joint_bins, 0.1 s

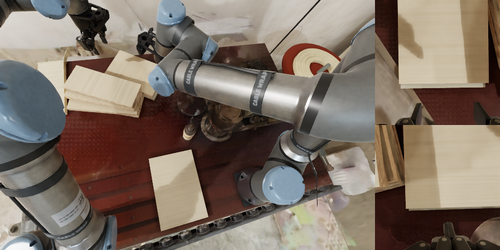R joints -49 -108 -103 -53 92 -15, 531 -72 114, 7 10 -99, 82 -57 0, 0. L joints -94 -127 -69 -78 84 120, 703 156 129, -7 -11 -99, -83 56 0, 67. Camera 83 -1 748, 30 -19 -93, -24 -96 12

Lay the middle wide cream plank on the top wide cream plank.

128 128 128 128 128 128 1 128 128 128 128 128 128 193
